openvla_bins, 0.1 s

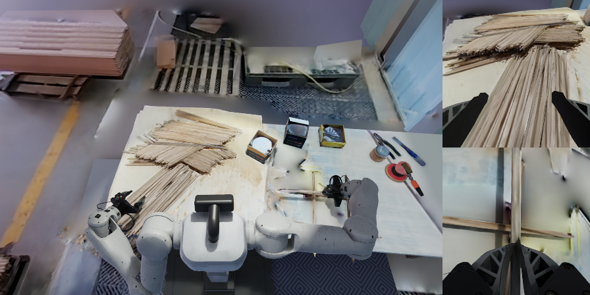R 537 237 1336, -29 22 93, 5 -97 25, 11. L -421 236 1267, 33 -34 88, 92 32 -22, 82. Camera 1361, -1 -51 -86

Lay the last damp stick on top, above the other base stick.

144 129 137 131 131 134 0 128 128 128 128 128 128 255
